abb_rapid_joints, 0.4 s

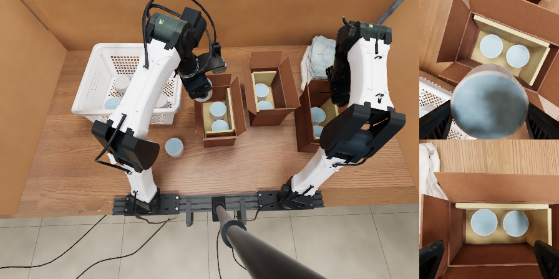R joints -16 111 111 -87 25 77, 337 -420 209, -8 -42 -90, -100 9 4, 90. L joints -25 111 126 -92 8 41, 343 57 261, 14 -22 -97, -92 -38 -4, 72. Camera -27 33 790, 34 -1 -94, -3 -100 0
T_ROB_R: MoveAbsJ [-16.3,111.1,110.7,-86.6,24.6,77.5], vmax, fine, tool0;
T_ROB_R: g_MoveTo 90.3;
T_ROB_L: MoveAbsJ [-25.3,111.5,126.1,-91.8,8.1,41.5], vmax, fine, tool0;
T_ROB_L: g_MoveTo 71.6;

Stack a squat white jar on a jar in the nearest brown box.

T_ROB_R: g_MoveTo 91.2;
T_ROB_L: MoveAbsJ [-33.2,109.9,123.7,-92.7,9.9,49.1], vmax, fine, tool0;
T_ROB_L: g_MoveTo 30.8;
